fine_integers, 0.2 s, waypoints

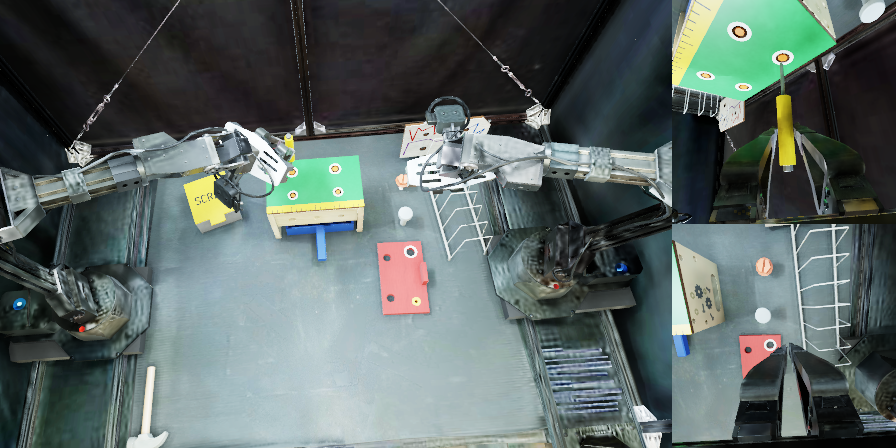R 135 -244 211, 31 -2 -95, -2 -100 1, 0. L 239 44 229, 48 -47 -74, 71 70 1, 16. Camera -287 -20 983, 42 -2 -91, -9 -100 -2
13528,-24443,21113,30894,-338,4913,0,23931,4359,22872,9443,22456,-3498,1597

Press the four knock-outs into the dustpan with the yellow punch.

13527,-24441,21118,30907,-346,4920,0,24469,3740,23360,9344,22300,-3580,0
